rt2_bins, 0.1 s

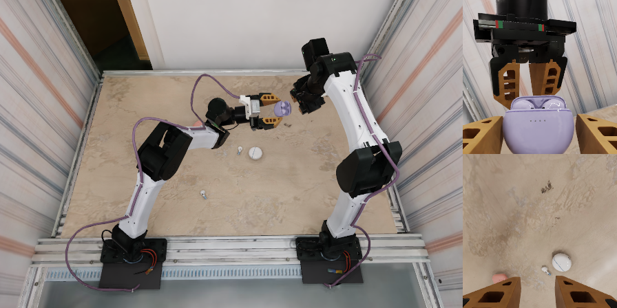R 395 -216 236, 31 10 -94, -82 -47 -32, 23. L 375 -148 234, -2 -97 24, -94 -6 -34, 49. Camera -174 0 939, 49 0 -87, -1 -100 0

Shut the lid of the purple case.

0 122 129 127 155 140 118 194 131 129 129 126 130 133 238
